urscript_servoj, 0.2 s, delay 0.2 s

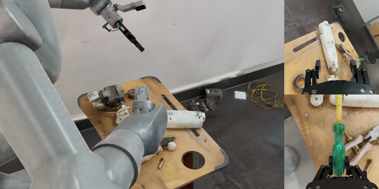R joints 26 58 -69 -107 38 35 17, 299 -116 100, 15 52 -84, 90 -43 -10, 22. L joints -26 55 37 -72 -64 40 -53, 466 234 232, 32 -84 -45, -50 -55 67, 59. Camera 44 -714 795, 33 72 -62, 91 -42 0
servoj([0.4598, 1.0042, -1.2088, -1.8715, 0.6564, 0.6098, 0.3041]) # right
rq_move(175) # right
servoj([-0.4558, 0.9523, 0.6419, -1.2580, -1.1183, 0.6992, -0.9189]) # left
rq_move(39) # left

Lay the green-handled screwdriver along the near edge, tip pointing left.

servoj([0.5646, 1.0804, -1.3461, -1.9235, 0.3970, 0.6456, 0.4881]) # right
rq_move(255) # right
servoj([-0.4539, 0.9523, 0.6409, -1.2580, -1.1182, 0.7014, -0.9192]) # left
rq_move(36) # left
